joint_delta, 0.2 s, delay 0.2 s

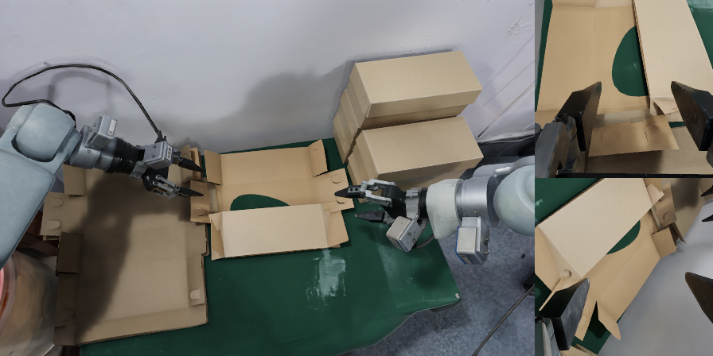R joints -46 6 4 134 -12 14 -39, 362 -112 191, 37 64 -67, 34 58 74, 80. L joints -7 -31 47 -76 -41 0 78, 482 176 143, -10 -76 -64, -99 14 0, 56. Camera 137 94 809, 44 -9 -89, -16 -99 1

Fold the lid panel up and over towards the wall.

done
